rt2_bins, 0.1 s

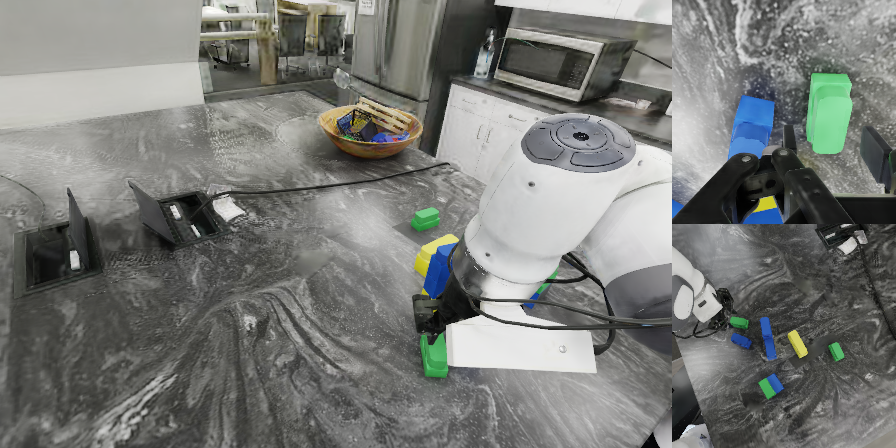R 409 195 72, 12 -21 -97, 85 52 0, 49. Camera 379 578 497, 43 -70 -57, -83 -55 5

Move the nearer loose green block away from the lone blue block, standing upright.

0 128 128 126 128 128 128 111
